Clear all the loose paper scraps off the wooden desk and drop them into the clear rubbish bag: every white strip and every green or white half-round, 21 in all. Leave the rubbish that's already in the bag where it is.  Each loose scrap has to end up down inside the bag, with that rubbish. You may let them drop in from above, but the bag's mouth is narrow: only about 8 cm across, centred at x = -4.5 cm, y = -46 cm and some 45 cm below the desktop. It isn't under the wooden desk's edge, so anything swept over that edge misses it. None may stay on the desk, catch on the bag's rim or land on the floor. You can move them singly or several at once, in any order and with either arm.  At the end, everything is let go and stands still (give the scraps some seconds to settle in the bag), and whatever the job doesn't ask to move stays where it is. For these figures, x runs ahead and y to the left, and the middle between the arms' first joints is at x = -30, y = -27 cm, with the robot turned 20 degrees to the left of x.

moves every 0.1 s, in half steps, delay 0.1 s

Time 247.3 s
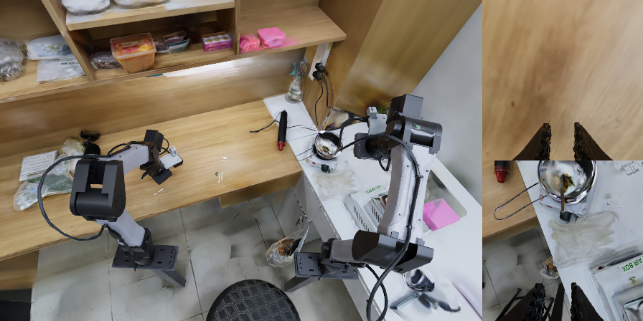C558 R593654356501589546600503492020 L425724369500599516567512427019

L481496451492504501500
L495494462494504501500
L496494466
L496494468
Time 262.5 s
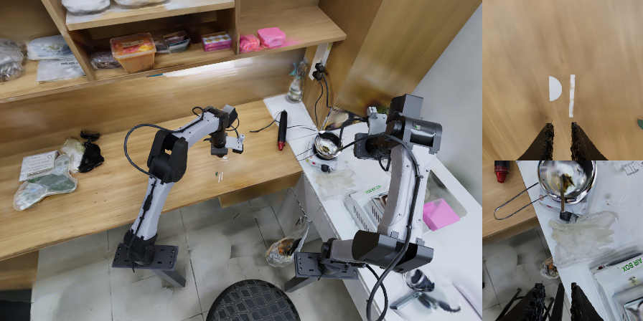C558 R593654356501589546600503492020 L485725399502600505498505400015

L489576482483500509500
L489574482485500509500
L489570484485500509500
L487570484485500509500
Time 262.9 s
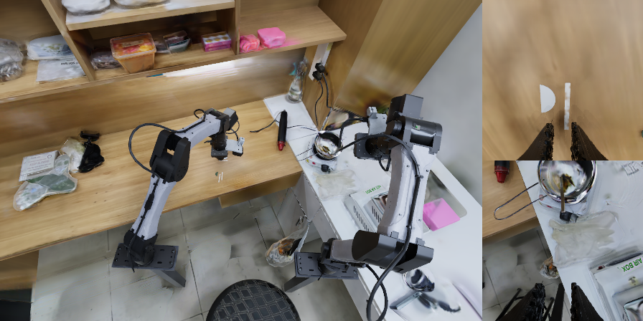C558 R593654356501589546600503492020 L485728398501600502498502400015

L487568484487500508495
L489562484487500508495
L489556486489500508494
L489556486489500508500
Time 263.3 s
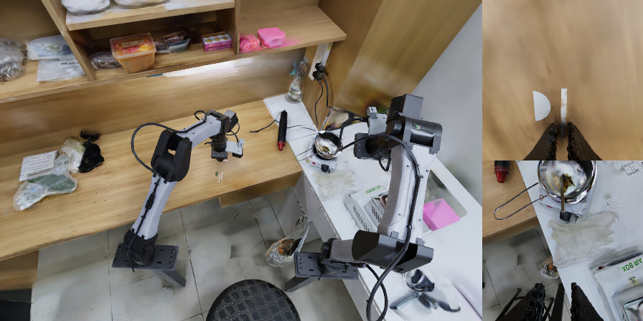C558 R593654356501589546600503492020 L484731398500600500498500400007

L489556486489500508493
L489556486489500508500
L492536491493500505500
L495516497498500502500
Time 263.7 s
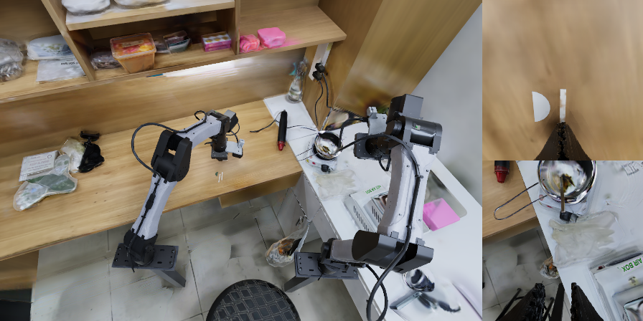C558 R593654356501589546600503492020 L484730398500600500498500400002

L498494502502500500500
L501472506508500497500
L504452511511500494500
L507432515515500491500
L506434513515500491500
L504440513515500493500
L504448511511500494500
L503460508509500494499
L501464508509500496499
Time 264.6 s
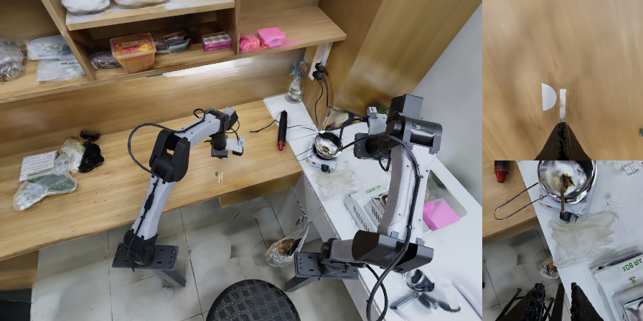C558 R593654356501589546600503492020 L485727398501600503498503400002

L503464508509500496499
L501466508508500497499
L501478504506500497499
L498492502
